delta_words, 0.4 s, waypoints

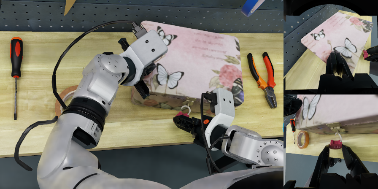R 236 660 256, -44 73 52, 87 49 5, 30. L 156 607 356, 66 57 49, 58 2 -82, 0. Camera 698, 19 89 42, 98 -21 0

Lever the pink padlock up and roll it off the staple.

R left 3 up 3 away 2 tipnear 1 cw 12 tipleft 13 close 30 L left 6 down 12 near 7 tipnear 2 ccw 1 tipleft 1
